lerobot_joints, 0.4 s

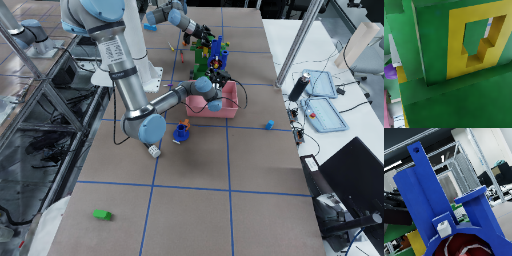R joints 43 -67 91 -152 244 237, 512 -120 221, 3 100 1, 90 -2 -44, 46. L joints -18 -138 -110 -64 -48 110, 494 64 284, 79 20 -59, -1 95 31, 64. Camera 420 -1132 1012, -3 57 -82, 100 5 0
{"right_j1.pos": 42.7, "right_j2.pos": -66.9, "right_j3.pos": 90.8, "right_j4.pos": -151.6, "right_j5.pos": 243.6, "right_j6.pos": 237.4, "right_grip.pos": 52, "left_j1.pos": -18.2, "left_j2.pos": -137.8, "left_j3.pos": -110.0, "left_j4.pos": -64.0, "left_j5.pos": -48.3, "left_j6.pos": 110.0, "left_grip.pos": 73}

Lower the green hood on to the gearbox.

{"right_j1.pos": 42.7, "right_j2.pos": -66.9, "right_j3.pos": 90.8, "right_j4.pos": -151.6, "right_j5.pos": 243.6, "right_j6.pos": 237.4, "right_grip.pos": 51, "left_j1.pos": -18.1, "left_j2.pos": -138.1, "left_j3.pos": -109.9, "left_j4.pos": -63.5, "left_j5.pos": -48.0, "left_j6.pos": 109.6, "left_grip.pos": 28}
